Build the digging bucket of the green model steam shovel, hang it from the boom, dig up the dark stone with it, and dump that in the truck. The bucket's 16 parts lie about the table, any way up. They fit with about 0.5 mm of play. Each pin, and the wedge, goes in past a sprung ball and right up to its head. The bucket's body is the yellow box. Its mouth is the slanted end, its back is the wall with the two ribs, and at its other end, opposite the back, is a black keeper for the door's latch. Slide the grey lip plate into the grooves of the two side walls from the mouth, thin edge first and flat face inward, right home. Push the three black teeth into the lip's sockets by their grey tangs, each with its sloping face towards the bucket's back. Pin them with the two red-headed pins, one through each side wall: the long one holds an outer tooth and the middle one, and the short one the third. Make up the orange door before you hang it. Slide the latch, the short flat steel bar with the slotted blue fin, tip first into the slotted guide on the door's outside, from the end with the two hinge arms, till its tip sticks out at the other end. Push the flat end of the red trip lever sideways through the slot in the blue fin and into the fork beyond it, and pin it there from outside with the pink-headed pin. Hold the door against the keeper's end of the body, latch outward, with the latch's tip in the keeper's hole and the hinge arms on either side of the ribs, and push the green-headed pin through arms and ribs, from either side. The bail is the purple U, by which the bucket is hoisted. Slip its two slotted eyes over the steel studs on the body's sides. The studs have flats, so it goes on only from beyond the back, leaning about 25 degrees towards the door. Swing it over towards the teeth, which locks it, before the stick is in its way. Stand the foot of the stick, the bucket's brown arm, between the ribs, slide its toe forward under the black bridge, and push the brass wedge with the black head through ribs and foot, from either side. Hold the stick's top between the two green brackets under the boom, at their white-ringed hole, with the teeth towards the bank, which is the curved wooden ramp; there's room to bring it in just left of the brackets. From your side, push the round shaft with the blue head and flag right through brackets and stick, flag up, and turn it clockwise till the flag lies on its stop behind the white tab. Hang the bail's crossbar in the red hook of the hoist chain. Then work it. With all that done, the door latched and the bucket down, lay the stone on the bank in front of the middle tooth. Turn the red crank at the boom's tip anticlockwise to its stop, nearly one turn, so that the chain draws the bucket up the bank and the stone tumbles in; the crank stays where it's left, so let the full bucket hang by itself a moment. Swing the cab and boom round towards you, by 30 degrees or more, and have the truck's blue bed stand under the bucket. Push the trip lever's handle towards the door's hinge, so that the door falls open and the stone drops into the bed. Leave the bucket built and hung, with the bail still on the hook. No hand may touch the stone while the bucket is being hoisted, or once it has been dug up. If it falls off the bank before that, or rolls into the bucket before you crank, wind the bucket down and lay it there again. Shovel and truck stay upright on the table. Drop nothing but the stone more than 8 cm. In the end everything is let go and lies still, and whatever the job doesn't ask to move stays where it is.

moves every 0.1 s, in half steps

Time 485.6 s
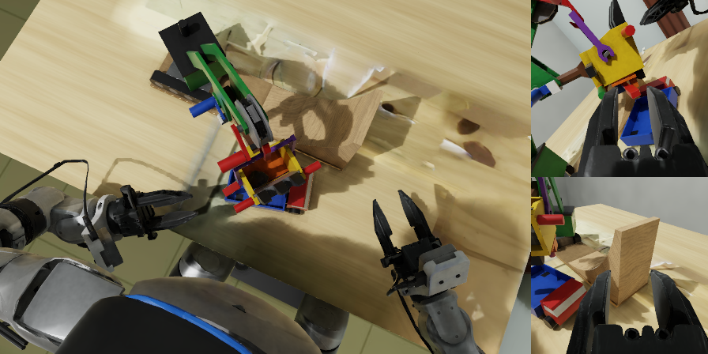C577 R541644278467505594594495534034e565611207 L476647274598483514521553418024e417622257

L514540486464488502500
L518528490473492503500
L523520493482494503500
L527516493482496503500
L523516493484496502500
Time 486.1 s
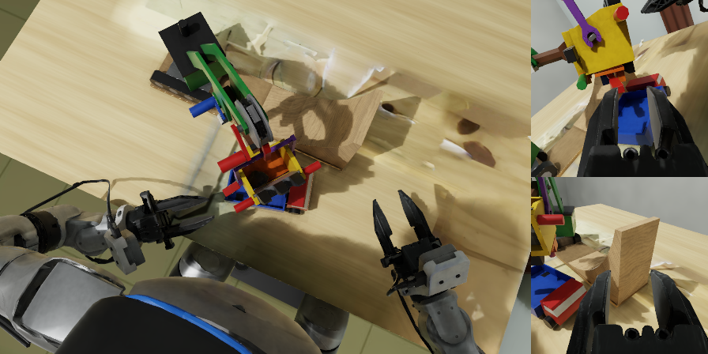C577 R541644278467505594594495534034e565611207 L481652274597486521525541412024e418625257

L518514492486498502500
L516512491486498502500
L514512492486498502500
L514510492487498501500
L514512492487498501500
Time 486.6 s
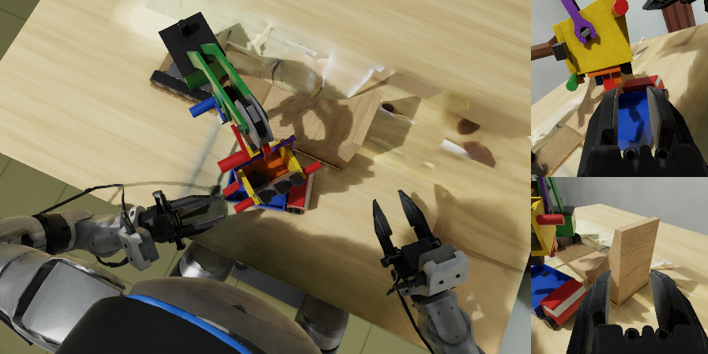C577 R541644278467505594594495534034e565611207 L485653274596487523526537411024e419627258

L509510490490498502500
L502508490492500501500
L498506490494500500500
L497506488494500500500
L497506488494500502500
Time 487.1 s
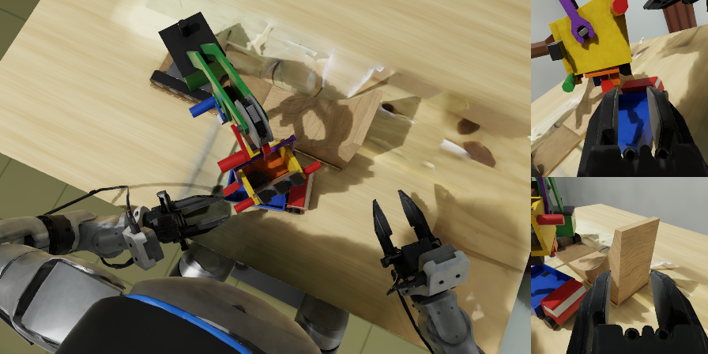C577 R541644278467505594594495534034e565611207 L486653274596487524527535410024e420627258

L497506488494500502500
L498506490494500502500
L496508491494500502500
L495508489494502502500
L495506489494502502500
L496506491494500502500
L496506491494500502500
L498506490494500500500
L496506491494500500500
L496508491494500502500
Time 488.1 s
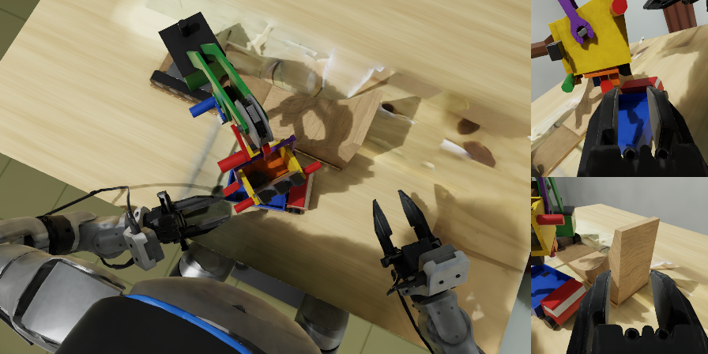C577 R541644278467505594594495534034e565611207 L486653274596488524527535410024e420627258

L496508491494500502500
L496506491494500502500
L496506491494500502500
L496506491494500502500
L496506491494500502500
L496506491494500502500
L497506493
L497506493
L497506493
L497506493
L502506495494500500476
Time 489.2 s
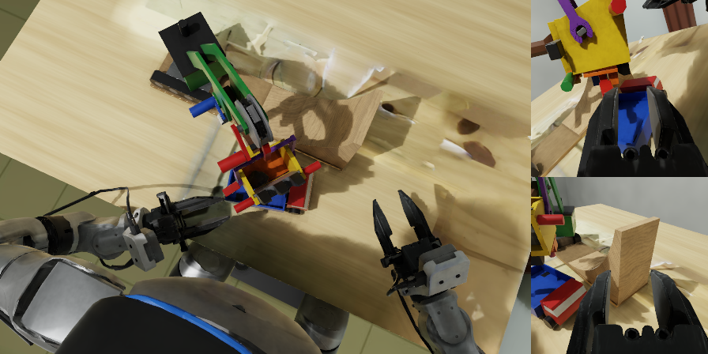C577 R541644278467505594594495534034e565611207 L486653274596488525527535410018e419627258

L509506496494500500476
L512506497494502500489
L514504496494502500500
L514504498492500501500
L512504497492500501500
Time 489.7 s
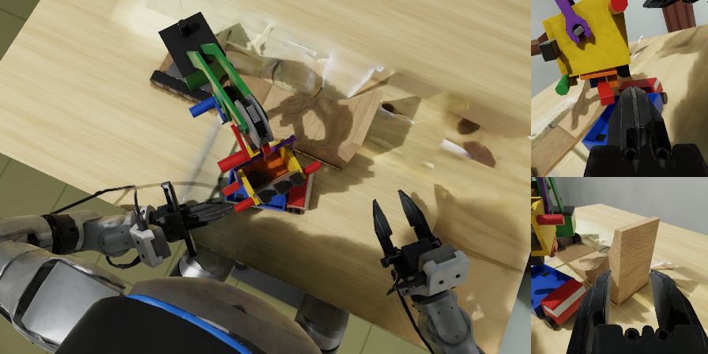C577 R541644278467505594594495534034e565611207 L489653275596489525527533410000e420628258

L514504498493500499500
L514504498493500499500
L514504498494500500500
L507504501494500502500
L506500504494502500500
